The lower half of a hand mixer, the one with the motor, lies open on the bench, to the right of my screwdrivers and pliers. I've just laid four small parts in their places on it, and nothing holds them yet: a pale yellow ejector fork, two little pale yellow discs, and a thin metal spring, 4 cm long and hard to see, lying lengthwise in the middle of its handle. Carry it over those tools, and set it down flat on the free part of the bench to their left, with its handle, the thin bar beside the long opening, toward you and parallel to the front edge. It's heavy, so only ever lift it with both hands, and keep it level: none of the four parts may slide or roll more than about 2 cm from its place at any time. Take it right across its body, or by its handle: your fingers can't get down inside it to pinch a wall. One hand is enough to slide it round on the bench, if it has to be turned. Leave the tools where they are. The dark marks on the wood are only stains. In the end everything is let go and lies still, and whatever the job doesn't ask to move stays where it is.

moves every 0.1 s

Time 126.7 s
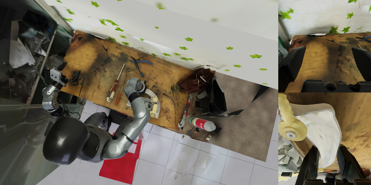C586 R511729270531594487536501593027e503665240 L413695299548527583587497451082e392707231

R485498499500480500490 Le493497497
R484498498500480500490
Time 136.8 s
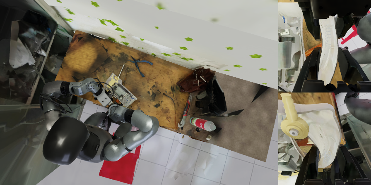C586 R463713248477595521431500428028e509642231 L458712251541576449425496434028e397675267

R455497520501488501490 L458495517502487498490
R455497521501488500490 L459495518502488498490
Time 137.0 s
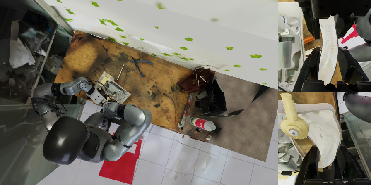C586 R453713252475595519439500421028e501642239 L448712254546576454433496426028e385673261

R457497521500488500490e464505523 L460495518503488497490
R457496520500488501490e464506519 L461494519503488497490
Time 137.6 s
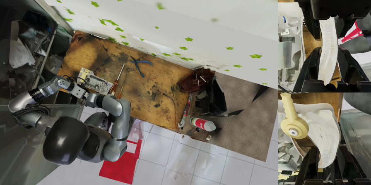C586 R432714259471595512457499410028e482645247 L427712260553577465450495414028e371661247

R470511519501491500490 L474509517503492496490
R473515517501492501490 L477512516504493497490
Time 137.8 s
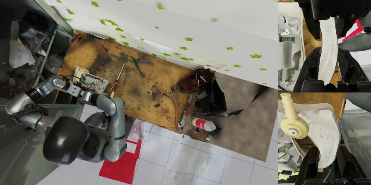C586 R425717262471595510463499407028e474648248 L420715263556576468456495410028e369659245

R478518515501494501490 L482516514504494497490
R480519513501495502490 L483517513504495498490
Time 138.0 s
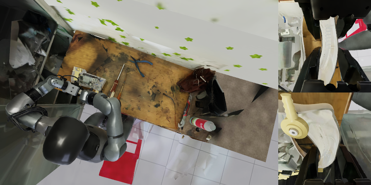C586 R422721264471595509467499406028e470651248 L416719264558576471460496408028e369660245

R486518509501496501490 L490516511503497498490
R491517507 L494515508503498498490
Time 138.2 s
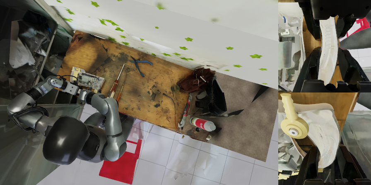C586 R420725265471595509469499405028e467654248 L415723265559576472462496408028e369662245

R495514505 L498512507503499498490
R495512503 L499510505503500499490
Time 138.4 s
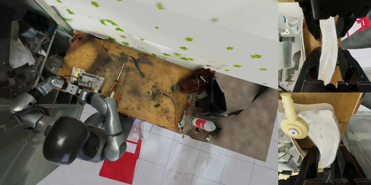C586 R419727265471595509469499405028e466655248 L414725266559576472462496408028e369664245

R497508503 L500506505503500499490
R497507500 L500505502e499509497
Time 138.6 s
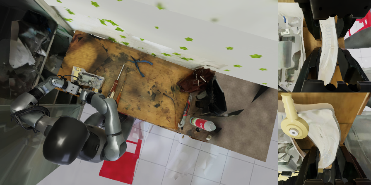C586 R419728267471595510469501405027e466657247 L414727267559576475462498407028e369665245

R497505498 L500503500e499507497
R497503498 L500501501
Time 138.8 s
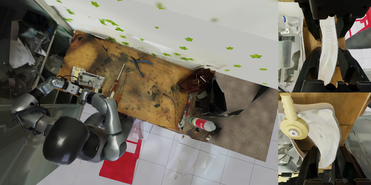C586 R419729267471595510469501405027e466657247 L414727267560576475463499407028e369666245

R496502498
R496502498
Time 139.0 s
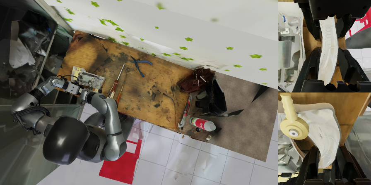C586 R419729267470595510469501405027e466657247 L414727267560576475462499407028e369667245

R497501498
R497501498
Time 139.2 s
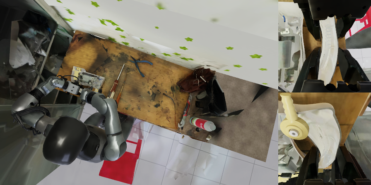C586 R419729267470595510469500405027e466657247 L414727267560576475462499407028e369667245

R497501498
R497501498
R497501498
R497501498
R497501498
R497501498
R497501498
R497501498
R497501498
R497501498499499501518 L500500500500500500514
R497501498499499501518 L500500500500500500513
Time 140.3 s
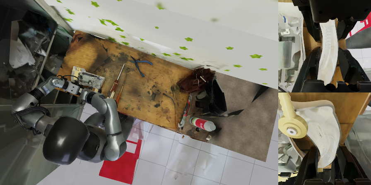C586 R418729266469595509470500405035e465658247 L415727267560576475462500407034e369667245

R499502498499500500514 L500500500500500500511
R504501502 L497502498
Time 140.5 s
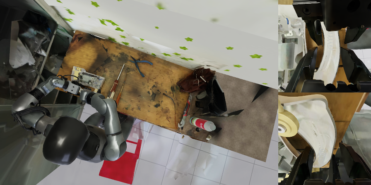C586 R417729265468594508471498404043e465658247 L415727268561576476462501407040e369667245

R505501503 L497502498
R505500503 L497502498
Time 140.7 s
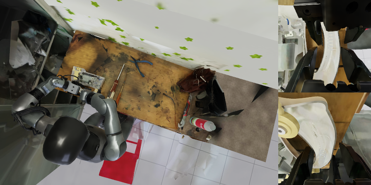C586 R417730265469595508471499404043e465658247 L415727268561576476462501407040e369667245

R503500503 L497502498
R503497502 L496500499
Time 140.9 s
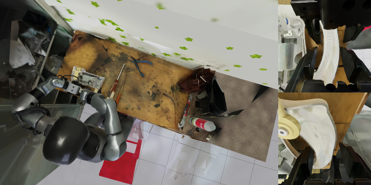C586 R418730265469595508470499404043e465658247 L415727267561576475462500407040e369667245

R503495502 L495497501
R504487499 L492491503
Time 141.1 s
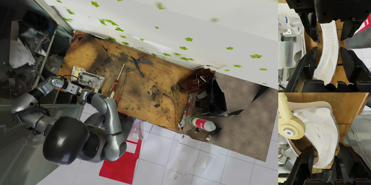C586 R419729266469595509470499405043e466657247 L414726267560576475462499407040e369666245

R505481497 L488485505
R509471495 L482477508
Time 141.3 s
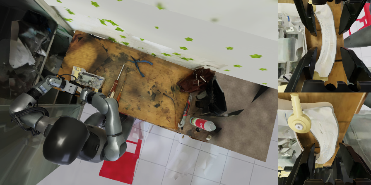C586 R420726266470595510469500405043e467655248 L412724268560576475462499408040e369664244

R510465492 L479471510
R510463491 L479469511
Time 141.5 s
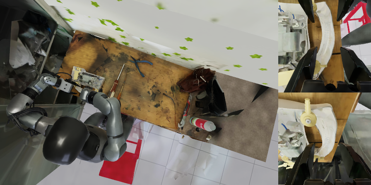C586 R422720266470595510469500405043e470650248 L408720269559576475462499408040e369661244

R509465490 L479470511
R507473491 L484476509
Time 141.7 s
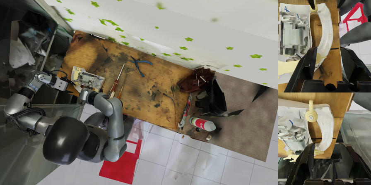C586 R424714266470595510469500405043e473645247 L405715271560576474462498408040e369658243

R505480492 L487481508
R501489494 L493489505
